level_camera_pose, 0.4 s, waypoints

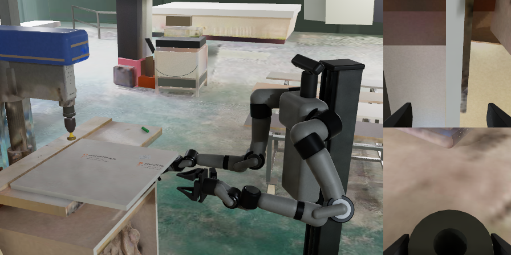R -237 893 1793, -91 35 -22, -24 -2 97, 52. L -40 702 1380, -94 1 35, 0 100 0, 49. Base. Camera 718, 0 34 94, 100 0 0
R441723698409535478476498597052 L490675595406501535500600500049 B500500500

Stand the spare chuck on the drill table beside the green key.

R450723701410537477475500597011 L490675595406501535500600499050
